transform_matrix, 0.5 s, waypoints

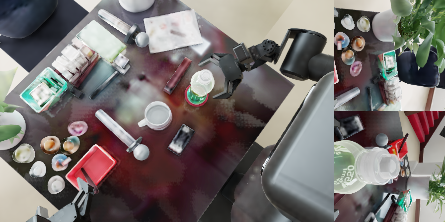R 253 -152 141, 45 78 -43, 86 -50 0, 107. L 361 325 247, 79 -23 -57, -26 -96 3, 107. Camera 202 97 870, 12 -15 -98, -79 -62 0
right matrix: 0.217 0.864 0.454 0.253 0.366 -0.503 0.783 -0.152 0.905 -0.004 -0.425 0.141; gripper: 0.107
left matrix: 0.559 -0.264 0.786 0.361 -0.129 -0.964 -0.232 0.325 0.819 0.028 -0.573 0.247; gripper: 0.107

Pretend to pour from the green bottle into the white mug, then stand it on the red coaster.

right matrix: 0.216 0.865 0.454 0.223 0.374 -0.502 0.780 -0.204 0.902 0.001 -0.432 0.191
